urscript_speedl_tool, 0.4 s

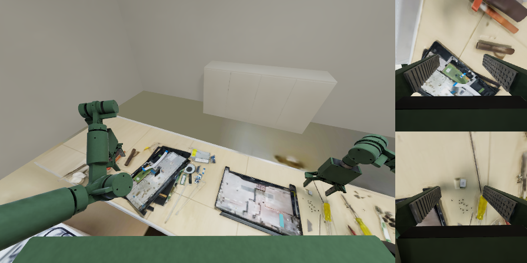R 579 674 310, 0 100 0, 87 0 -49, 83. L -429 617 436, 0 100 0, -12 0 99, 84. Base. Camera 724, -1 66 75, 100 1 0

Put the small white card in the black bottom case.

speedl(in_tool([0.002, 0.004, 0.001, 0.00, 0.00, 0.01]), a=5) # right
rq_move(9) # right
speedl(in_tool([0.000, 0.000, 0.000, 0.00, 0.00, 0.00]), a=5) # left
rq_move(0) # left
set_base([0.000, 0.000, 0.000])
